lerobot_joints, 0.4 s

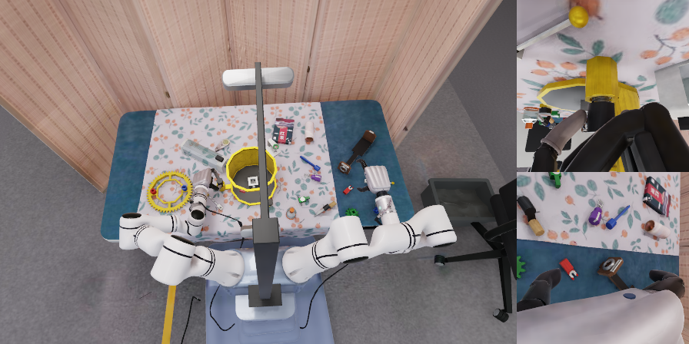R joints 6 -65 3 -90 -86 86 -5, 345 -414 182, 50 40 -77, 84 1 55, 102, tips -12 71 143, -18 159 148, -26 82 95, -39 82 75, -57 86 66. L joints -32 -94 -27 -105 29 67 48, 413 173 71, 19 -75 -64, 97 23 1, 35, tips 16 92 118, 38 129 141, 39 81 90, 54 82 79, 65 87 60. Camera -183 14 1245, 48 -2 -88, -6 -100 -2
{"right_j1.pos": 5.7, "right_j2.pos": -65.3, "right_j3.pos": 3.1, "right_j4.pos": -89.9, "right_j5.pos": -85.8, "right_j6.pos": 85.8, "right_j7.pos": -5.0, "right_grip.pos": 100, "right_thumb_x.pos": -12.3, "right_thumb_y.pos": 71.1, "right_thumb_z.pos": 143.4, "right_index_x.pos": -18.4, "right_index_y.pos": 158.8, "right_index_z.pos": 147.6, "right_middle_x.pos": -26.5, "right_middle_y.pos": 82.1, "right_middle_z.pos": 94.8, "right_ring_x.pos": -39.4, "right_ring_y.pos": 82.3, "right_ring_z.pos": 75.3, "right_little_x.pos": -56.5, "right_little_y.pos": 86.3, "right_little_z.pos": 66.3, "left_j1.pos": -32.5, "left_j2.pos": -94.1, "left_j3.pos": -26.6, "left_j4.pos": -105.3, "left_j5.pos": 29.1, "left_j6.pos": 66.6, "left_j7.pos": 48.1, "left_grip.pos": 34, "left_thumb_x.pos": 16.4, "left_thumb_y.pos": 91.9, "left_thumb_z.pos": 118.2, "left_index_x.pos": 37.6, "left_index_y.pos": 128.7, "left_index_z.pos": 140.6, "left_middle_x.pos": 38.9, "left_middle_y.pos": 81.4, "left_middle_z.pos": 89.9, "left_ring_x.pos": 54.2, "left_ring_y.pos": 82.2, "left_ring_z.pos": 78.6, "left_little_x.pos": 65.1, "left_little_y.pos": 87.1, "left_little_z.pos": 60.3}

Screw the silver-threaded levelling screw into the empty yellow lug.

{"right_j1.pos": 5.7, "right_j2.pos": -65.3, "right_j3.pos": 3.1, "right_j4.pos": -89.9, "right_j5.pos": -85.8, "right_j6.pos": 85.8, "right_j7.pos": -5.0, "right_grip.pos": 100, "right_thumb_x.pos": -12.2, "right_thumb_y.pos": 71.1, "right_thumb_z.pos": 143.4, "right_index_x.pos": -18.4, "right_index_y.pos": 158.8, "right_index_z.pos": 147.6, "right_middle_x.pos": -26.5, "right_middle_y.pos": 82.1, "right_middle_z.pos": 94.8, "right_ring_x.pos": -39.4, "right_ring_y.pos": 82.3, "right_ring_z.pos": 75.3, "right_little_x.pos": -56.5, "right_little_y.pos": 86.3, "right_little_z.pos": 66.3, "left_j1.pos": -36.3, "left_j2.pos": -110.2, "left_j3.pos": -32.4, "left_j4.pos": -104.0, "left_j5.pos": 24.3, "left_j6.pos": 90.8, "left_j7.pos": 52.9, "left_grip.pos": 41, "left_thumb_x.pos": 16.3, "left_thumb_y.pos": 92.1, "left_thumb_z.pos": 117.8, "left_index_x.pos": 37.6, "left_index_y.pos": 128.4, "left_index_z.pos": 140.6, "left_middle_x.pos": 38.9, "left_middle_y.pos": 81.4, "left_middle_z.pos": 89.9, "left_ring_x.pos": 54.2, "left_ring_y.pos": 82.2, "left_ring_z.pos": 78.5, "left_little_x.pos": 65.1, "left_little_y.pos": 87.1, "left_little_z.pos": 60.3}
